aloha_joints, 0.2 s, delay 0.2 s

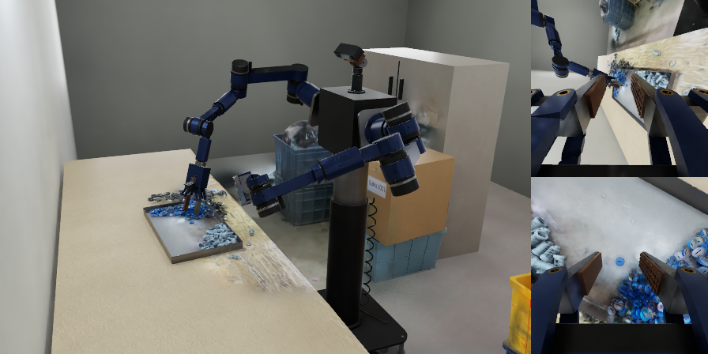R joints -1 77 -46 96 57 16, 609 -85 60, 29 17 -94, 52 -86 1, 50. L joints 17 30 -62 6 -78 4, 509 247 250, -12 -89 -44, -17 45 -88, 33. Camera 945 1672 843, -33 -88 -34, -94 35 0
[0.291, 0.524, -1.081, 0.108, -1.369, 0.076, 0.43, -0.020, 1.339, -0.800, 1.670, 1.003, 0.283, 0.66]

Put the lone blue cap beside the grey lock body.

[0.290, 0.532, -1.065, 0.107, -1.379, 0.084, 0.45, -0.062, 1.372, -0.758, 1.659, 0.967, 0.260, 0.66]
